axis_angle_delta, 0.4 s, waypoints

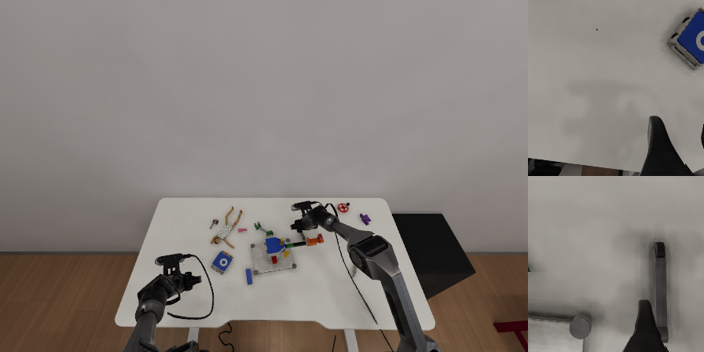R 495 -81 67, 31 10 -94, 27 -96 -1, 43. L 221 361 185, 41 0 -91, 15 -99 7, 30. Camera -49 76 1019, 67 2 -75, 1 -100 -2

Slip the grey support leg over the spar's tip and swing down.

right position: 1.0 0.3 -2.0; rotation: -0.40 -0.64 0.66 0.9; gripper: 4.4
left position: 0.0 0.0 0.0; rotation: -0.71 0.66 0.26 0.2; gripper: 3.0
